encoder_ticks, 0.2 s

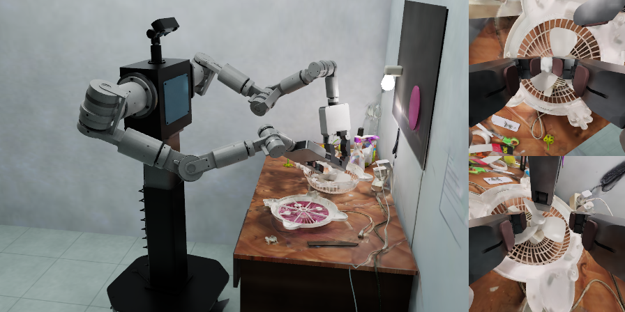R joints 154 -107 -120 -41 44 50 -51, 697 264 106, 49 69 -53, 87 -37 32, 101. L joints -151 -91 114 -61 -26 105 8, 722 325 93, 19 -14 -97, -57 -82 1, 21. Camera 947 -1678 862, -32 88 -34, 94 34 0
3804,828,678,1580,2550,2620,1467,101,324,1008,3340,1356,1751,3245,2139,21

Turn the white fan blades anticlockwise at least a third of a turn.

3811,836,685,1584,2557,2633,1460,101,324,1008,3340,1356,1751,3245,2139,21
